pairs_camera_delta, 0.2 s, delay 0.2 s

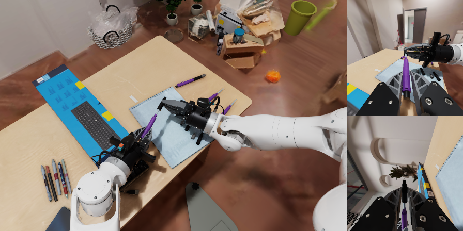R -34 -37 751, -91 -40 12, -6 42 90, 13. L -83 47 714, 42 -59 69, 90 37 -22, 14. Camera 763, 0 -53 -85

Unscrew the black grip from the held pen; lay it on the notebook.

R: position x=+16 y=-30 z=+13 rotation rx=+0.3 ry=+0.4 rz=+0.4 grip=-13 | L: position x=-2 y=+0 z=+1 rotation rx=+0.0 ry=-0.2 rz=-0.1 grip=-14
